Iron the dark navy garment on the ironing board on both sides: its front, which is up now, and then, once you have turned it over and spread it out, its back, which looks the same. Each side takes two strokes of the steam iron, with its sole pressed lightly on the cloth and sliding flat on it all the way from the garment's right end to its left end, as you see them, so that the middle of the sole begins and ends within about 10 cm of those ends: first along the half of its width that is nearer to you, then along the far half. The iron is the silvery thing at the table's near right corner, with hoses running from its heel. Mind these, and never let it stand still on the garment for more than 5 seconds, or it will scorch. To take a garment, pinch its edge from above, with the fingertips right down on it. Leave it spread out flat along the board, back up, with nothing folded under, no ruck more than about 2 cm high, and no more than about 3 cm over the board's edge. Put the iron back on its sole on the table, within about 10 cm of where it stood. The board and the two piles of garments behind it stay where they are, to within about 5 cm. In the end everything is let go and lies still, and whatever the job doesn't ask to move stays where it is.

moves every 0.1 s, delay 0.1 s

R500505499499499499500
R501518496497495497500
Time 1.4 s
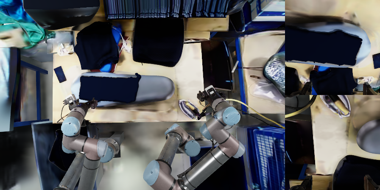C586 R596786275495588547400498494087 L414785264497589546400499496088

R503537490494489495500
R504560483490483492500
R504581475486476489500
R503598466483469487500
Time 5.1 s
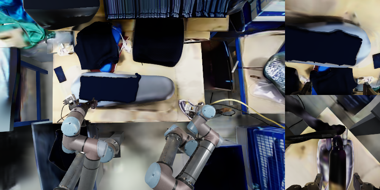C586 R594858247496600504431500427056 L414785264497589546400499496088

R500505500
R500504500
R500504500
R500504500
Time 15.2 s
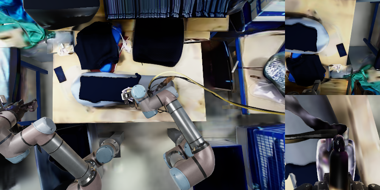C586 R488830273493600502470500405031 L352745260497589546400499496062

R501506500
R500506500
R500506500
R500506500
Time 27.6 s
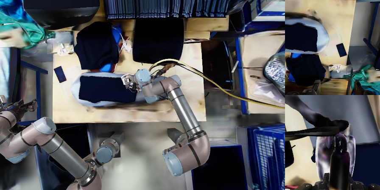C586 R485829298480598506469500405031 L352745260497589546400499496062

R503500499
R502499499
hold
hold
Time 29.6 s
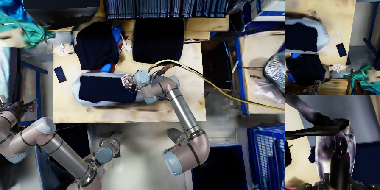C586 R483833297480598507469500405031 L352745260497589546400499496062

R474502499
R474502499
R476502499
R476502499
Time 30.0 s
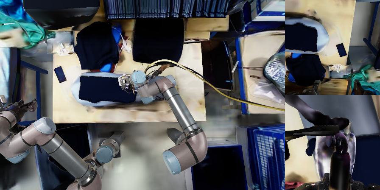C586 R477833297479598507470500405031 L352745260497589546400499496062

R476503499
R475503498
R474503498
R474503498
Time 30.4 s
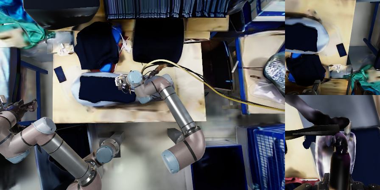C586 R472833297478597507470500405031 L352745260497589546400499496062

R474503498
R474503498
R477503498
R477503498
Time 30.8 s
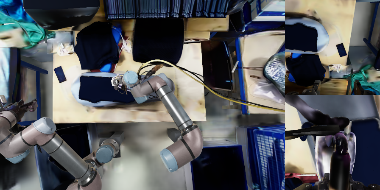C586 R465833297478597507470500405031 L352745260497589546400499496062

R477503498500500500490
R476503498
R475503498
R474503499
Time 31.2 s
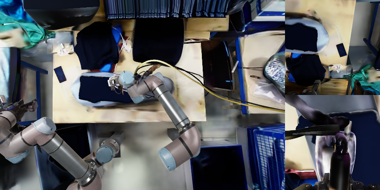C586 R460833296478597507470500405031 L352745260497589546400499496062

R474503499
R474503499
R477503498499500501490
R477503498
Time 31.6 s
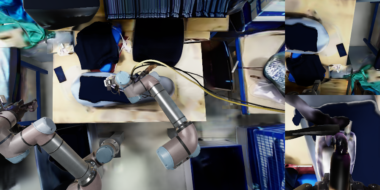C586 R454833296478597508470501405031 L352745260497589546400499496062

R476503498
R475503498
R474503498
R474503498
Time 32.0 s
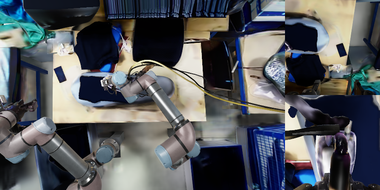C586 R449833296477597507470500405031 L352745260497589546400499496062

R474503498
R474503498
R477503498
R477503498
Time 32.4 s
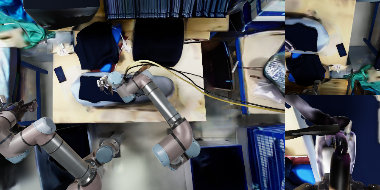C586 R443833296477597507470500405031 L352745260497589546400499496062

R477503498
R476503498
R475503498500500500490
R475503498
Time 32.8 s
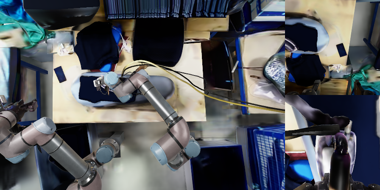C586 R437833296477597507470500405031 L352745260497589546400499496062

R474503498
R474503498
R477503499
R477503499
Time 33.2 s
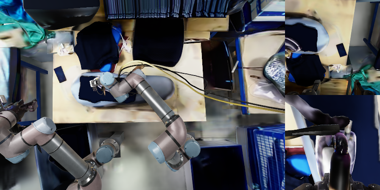C586 R432833295477597507470500405031 L352745260497589546400499496062

R477503499
R476503498500500500490
R475503498
R474503498
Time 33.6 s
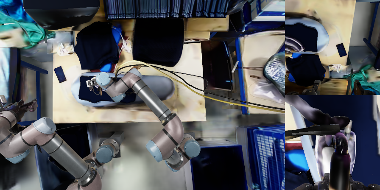C586 R426833295476597507470500405031 L352745260497589546400499496062

R474503498
R474503498
R477503498
R477503498500500501490
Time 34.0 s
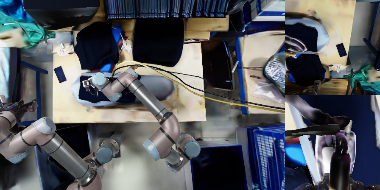C586 R420833295476597507470500405031 L352745260497589546400499496062

R477503498
R476503498
R475503498
R474503498
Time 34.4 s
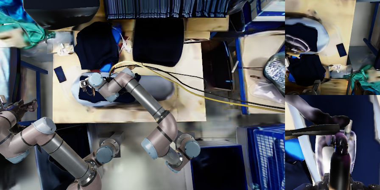C586 R415833295475597508469500405031 L352745260497589546400499496062

R474503498
R474503498
R476503498
R476503498
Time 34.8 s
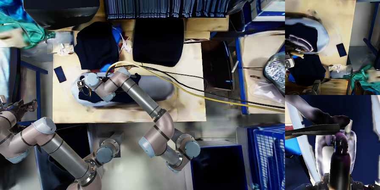C586 R409833294475597508470500405031 L352745260497589546400499496062

R476503498
R476503498
R475503498
R475503498
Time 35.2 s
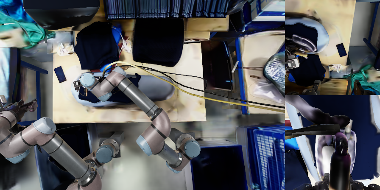C586 R404833294475597508470500405031 L352745260497589546400499496062

R475503498
R474503498501500500490
R477503498
R481499498
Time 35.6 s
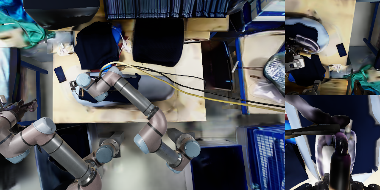C586 R397833294475596508470500405031 L352745260497589546400499496062

R485495499
R496484498
R507474498
R529464493
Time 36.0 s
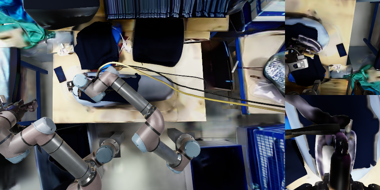C586 R394832294475596508469500405031 L352745260497589546400499496062

R548456489
R564448486
R573448483
R558460487
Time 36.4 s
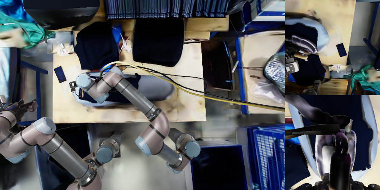C586 R401824292475597508470500405031 L352745260497589546400499496062

R560460486
R562460485
R549468489
R536477492
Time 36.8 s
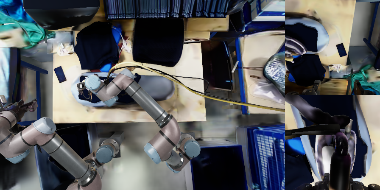C586 R418812288475596508470500405031 L352745260497589546400499496062

R521487495
R511494497
R505497498
R503498499
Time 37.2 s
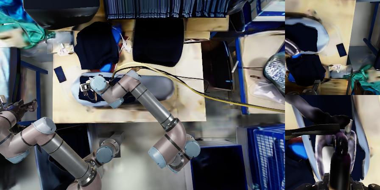C586 R424808286475596508470500405031 L352745260497589546400499496062

hold
hold
hold
hold
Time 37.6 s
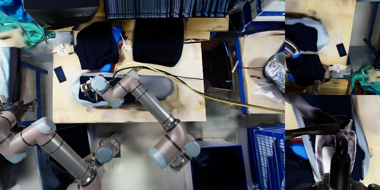C586 R425808286475596508470500405031 L352745260497589546400499496062

hold
R504500504
R518498512
R541496525500502499490
R570494539500503499490
R601492551500504498490
R632491557500505497490
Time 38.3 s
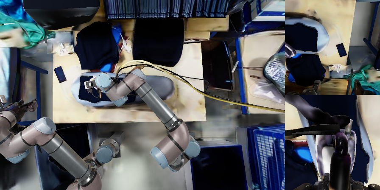C586 R434807291475597509469501405031 L352745260497589546400499496062

R610493545500504498490
R631494542500505497490
R597497528500504498490
R624499526500505497490
